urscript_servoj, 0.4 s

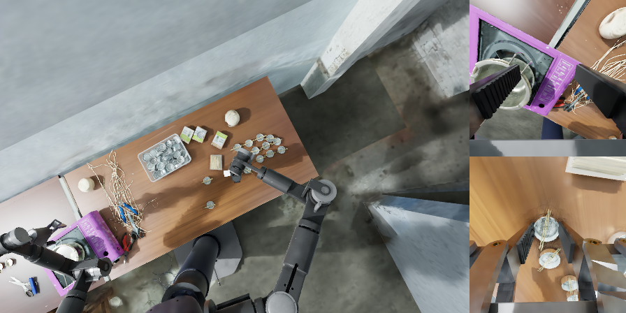R joints -23 48 5 -84 74 78 -37, 456 -391 19, -1 0 -100, 98 -18 0, 36. L joints -130 -104 89 -104 24 145 -31, 455 431 203, -4 4 -100, 67 -74 -6, 74. Camera 436 -383 1431, 7 -2 -100, -33 -94 0
servoj([-0.4070, 0.8319, 0.0870, -1.4638, 1.2935, 1.3576, -0.6493]) # right
rq_move(132) # right
servoj([-2.2680, -1.8174, 1.5540, -1.8122, 0.4140, 2.5278, -0.5388]) # left
rq_move(2) # left

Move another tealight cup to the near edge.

servoj([-0.3838, 0.8231, 0.0922, -1.4891, 1.3071, 1.3844, -0.6382]) # right
rq_move(137) # right
servoj([-2.2725, -1.8138, 1.5530, -1.8107, 0.4139, 2.5297, -0.5381]) # left
